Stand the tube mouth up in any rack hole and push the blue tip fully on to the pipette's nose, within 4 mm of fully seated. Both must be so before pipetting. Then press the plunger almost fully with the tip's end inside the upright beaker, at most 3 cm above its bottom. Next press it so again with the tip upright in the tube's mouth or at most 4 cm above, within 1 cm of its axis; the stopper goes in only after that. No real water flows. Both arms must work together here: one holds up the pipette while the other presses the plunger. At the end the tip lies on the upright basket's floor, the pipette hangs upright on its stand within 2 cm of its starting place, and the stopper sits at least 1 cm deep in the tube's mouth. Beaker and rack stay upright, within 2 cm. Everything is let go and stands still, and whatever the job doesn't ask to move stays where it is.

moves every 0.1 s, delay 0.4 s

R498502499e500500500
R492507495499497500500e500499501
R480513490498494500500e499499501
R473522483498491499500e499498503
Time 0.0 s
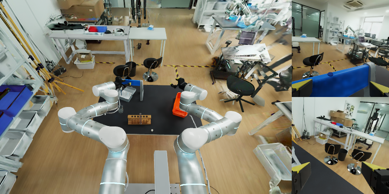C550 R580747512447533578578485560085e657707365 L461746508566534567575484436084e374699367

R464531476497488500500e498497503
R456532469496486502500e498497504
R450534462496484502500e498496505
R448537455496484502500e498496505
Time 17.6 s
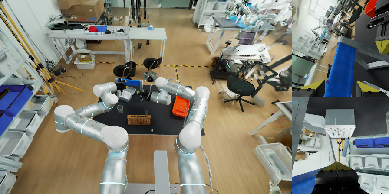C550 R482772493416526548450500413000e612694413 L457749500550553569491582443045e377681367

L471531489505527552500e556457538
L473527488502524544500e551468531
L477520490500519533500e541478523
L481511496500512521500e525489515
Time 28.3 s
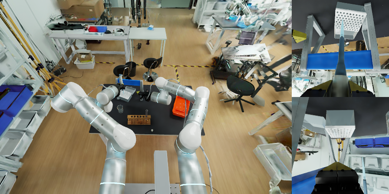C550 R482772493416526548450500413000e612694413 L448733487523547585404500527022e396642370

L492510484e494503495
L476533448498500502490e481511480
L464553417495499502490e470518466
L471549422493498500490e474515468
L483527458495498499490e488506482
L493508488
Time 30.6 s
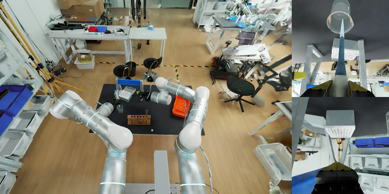C550 R482772493416526548450500413000e612694413 L438766462523550584403500526022e385662373

hold
hold
R495494498500499501500e498499501
R479476491500494502500e491493504
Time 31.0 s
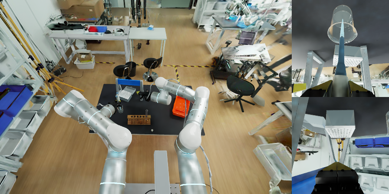C550 R482772493416526548450500413000e612693413 L439769461523550583404499527022e386667378

R459454481501488503500e481485507
R438434470502483504500e471480511
R426425457503479504500e464478512
R424425448503478503500e461480512
R429432445502479502500e461483510
R439442445502481501500e464487508
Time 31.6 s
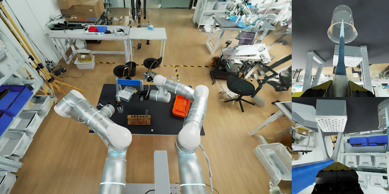C550 R471759487410525536462498407000e606689415 L439769461523550583404499527022e386667378

R453456454501485501500e470492506
R470471470501490501500e480496504
R486486488501496501500e491499502
R495496499
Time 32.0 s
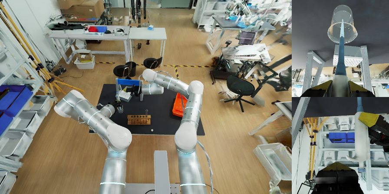C550 R444735466403524508491499400000e593682419 L439769461523550583404499527022e386667378

hold
hold
hold
R499504498
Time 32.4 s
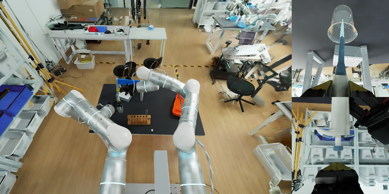C550 R438729461403524503497500400000e588681421 L439769461523550583404499527022e386667378

R499507497
R499509496
R499508497
R499507498
R500507500
R500507500
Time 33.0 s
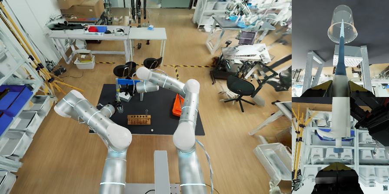C550 R438731461403524503497501400000e588681421 L439769461523550583404499527022e386667378

R500507500
R500507499
R500507499
R500508499
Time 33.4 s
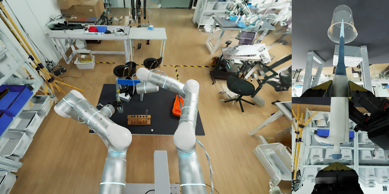C550 R438733461403523503497501400000e587683421 L439769461523551583404499527022e386667378

R501509499
R501509499
R501509500
R501510500
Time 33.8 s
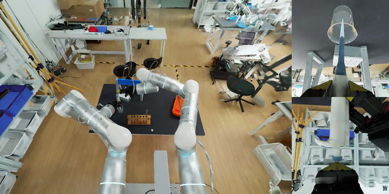C550 R438735461403523503497501400000e587684421 L439769461523551583404499527022e386667378

R501509499
R501509499
R501507499
R501505499
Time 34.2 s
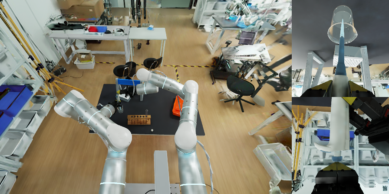C550 R437736461403523503497501400000e587685421 L439769461523551583404499527022e386667378

R501504499
R501504499
R501504499
R501503499
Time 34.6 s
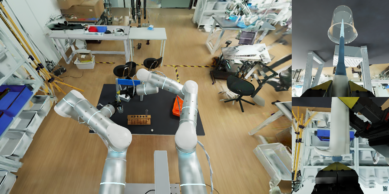C550 R438738461403523503497501400000e587686422 L439769461523551583404499528022e386667378

R500503499
R500503499
R501490499
R501477499
R511466499
R521462500
R529464503
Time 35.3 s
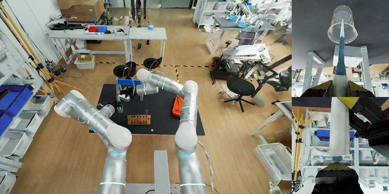C550 R438738461403524503497499400000e588684421 L439769461523551583404499527022e386667378

R530465503
R536461495
R542458488501499500500
R546456484501497500500
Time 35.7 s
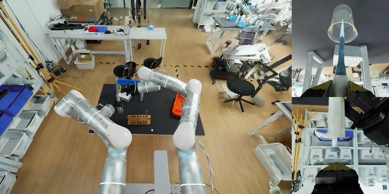C550 R444727460403524502498499400000e594678419 L439769461523550583404499527022e386667378

R546454485
R546454486501498502500
R547455484502498501500
R545455486501499502500
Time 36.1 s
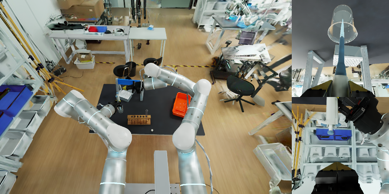C550 R461711454403525499500499400000e608672411 L439769461523550583404499527022e386667378

R545455484502498501500
R546455485
R545454485502499502500
R546455485502498502500e529508480
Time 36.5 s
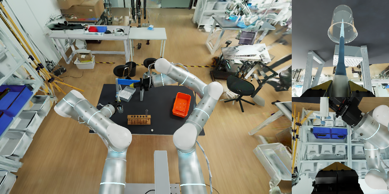C550 R478696446403525496504498400000e621668402 L439769461523550583404499527022e386667378

R546455486501498501500e526511483
R527470491
R509485497
R500497498
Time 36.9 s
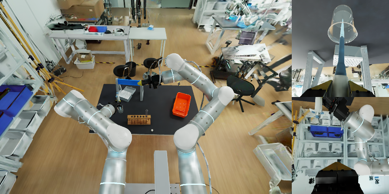C550 R494682440403525493507498400000e630667395 L439769461523550583404499527022e386667378

R500498499
R500498500
R500498500
R500498500
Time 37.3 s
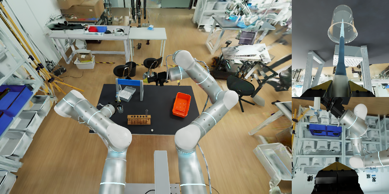C550 R500675437403525492508500400000e634669392 L439769461523550583404499527022e386665377

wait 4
L500479500
L500458499
L500443501
L502440501
L520447495502503499490
L537453489503506499490
L551461483501509499490
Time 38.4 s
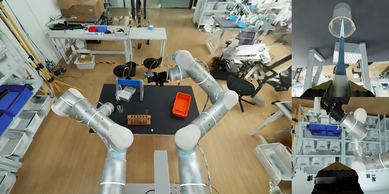C550 R500675437403524492508500400000e634669392 L439758461523552582404499528022e389654371

L553463481500510499490
L551461483501509498490
L549459484502508498490e505484468
L532473490502505499490
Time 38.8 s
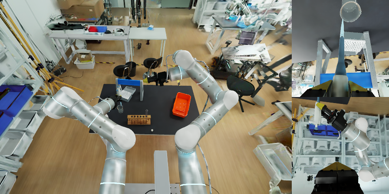C550 R500675437403524492508500400000e634669392 L452740455531552580407499537022e392639357

L514485496502502499490
L503497499e498501496
L501498500
L502499499
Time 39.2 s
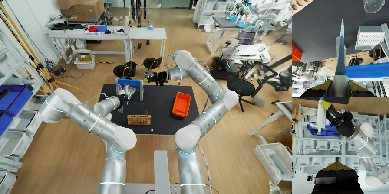C550 R500675437403524492508500400000e634669392 L466729450538551577410499544022e394633349

hold
hold
hold
hold
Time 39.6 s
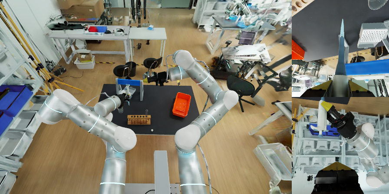C550 R500675437403524492508500400000e634669392 L467728450538551577410499544022e394633348

L514495497500503500490e499500498
L549484488501510499490e507493502
L586471473502518498490e517484506
L607471457501523499490e525479509
L598476453501522501490e524481509
L570488459499516501490e516487505
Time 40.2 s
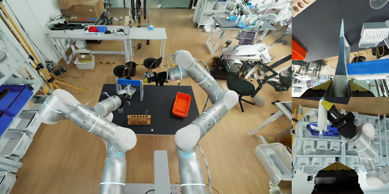C550 R500675437403524492508500400000e634669392 L478725446545550574414500552022e398630349

L533496477499508500490e505495498
L509498494e498500494
Le496501494
L499499502e496501493
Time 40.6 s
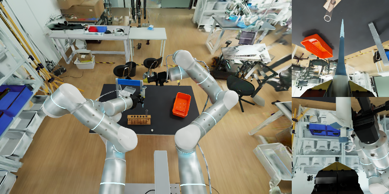C550 R500675437403524492508500400000e634669392 L509718429561551561429499571022e404625352

L499500502e496501493
L499500502e496501494
Le496501493
Le496501493
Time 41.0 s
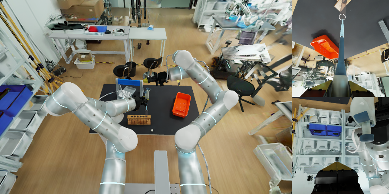C550 R500675437403524492508500400000e634669392 L510717429562550560430500572022e405624353

Le496501493
R510504491500498498500e504498495 Le494504497
R527510475501494493500e510494487 Le494504497
R533511473502493492500e512492485 L502501496e495503495
R518505486502497495500e507494490 L501500498e496502494
R505502497 Le496502495
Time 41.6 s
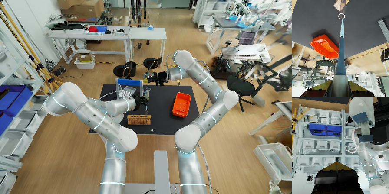C550 R501675435404525491509500400000e635669391 L510717430561550561430498572022e405624353

R500502499 Le496502494
Le496502494
Le496502495
Le496502494
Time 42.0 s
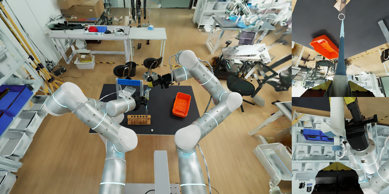C550 R509678428406532486515500401000e638667387 L510717429562551560430499572022e405625353

Le496501494
Le496501494
Le496501494
R501504499 L501500500e499500499
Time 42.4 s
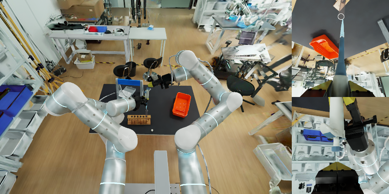C550 R509678428406532486515500401000e638667387 L510717429562550560430499572022e405625354

R503507498 L503500500e504497501
R503507499e504518504 L504501498
R502507500e503521506 L502501499e502497497
R498506496 Le499499495
R498507497 Le499499494
R499507499 L500499502e499499494
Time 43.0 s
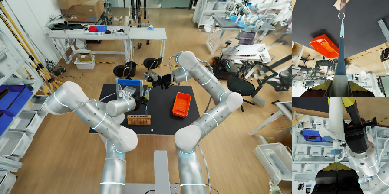C550 R511680429406533487514500401000e639669388 L511718429562551560430499572022e406624355

R499506500e500513505 L499498503e499499494
R499506500e500514505 L499499502e499499493
R499505497 L499498501
R499507497 Le499498494
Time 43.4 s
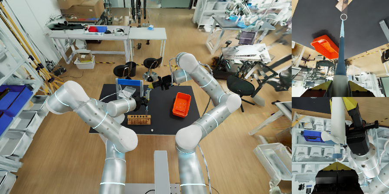C550 R510682428406533487514500401000e639674389 L511718428562551560430500572022e407624355

R499507498
R499507499
R500507499
R500507499e500509503
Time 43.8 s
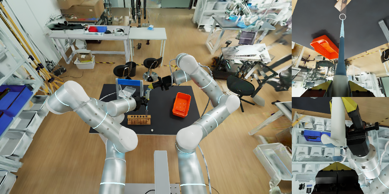C550 R510683428406532486514501401000e640677389 L511718428562551560430499572022e408623355

R500507499e500510503 Le500498494
R499507498 Le500498494
R499508498
R499507498
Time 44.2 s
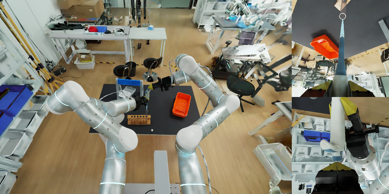C550 R510684428406532487514500401000e640678389 L511717429562551560430499572022e408623354

R499505499 Le499499495
R499504499 Le499499495
R500504499 Le499499495
R500504499 Le499499495
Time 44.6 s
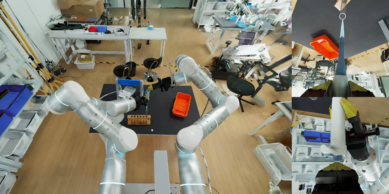C550 R510686428406532487514501401000e640680390 L511717428562551560430499572022e408623354

R500504499 Le498500495
R499504499 Le498500495
R499504499 Le498500495
R500504499 Le498500495
